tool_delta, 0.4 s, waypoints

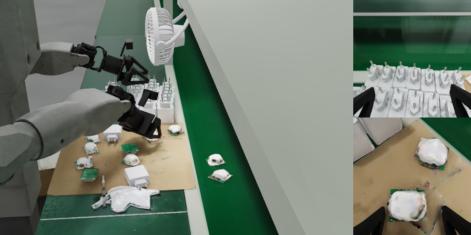R -82 646 1200, 41 75 52, 79 -1 -61, 66. L -109 545 1423, 92 37 8, 8 0 -100, 89. Camera 678, 0 44 90, 100 0 0

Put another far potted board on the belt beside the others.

R497494519501494500495
